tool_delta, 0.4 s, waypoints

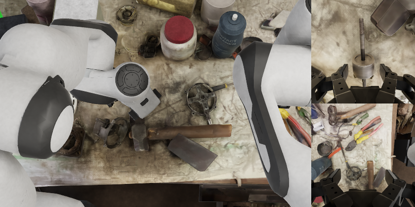R 261 936 332, 1 100 -2, -4 -2 -100, 85. L -87 1210 411, -12 96 27, -73 10 -68, 60. Camera 1244, 0 96 29, 100 0 0

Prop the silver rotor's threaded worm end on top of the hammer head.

L503497503500502500450
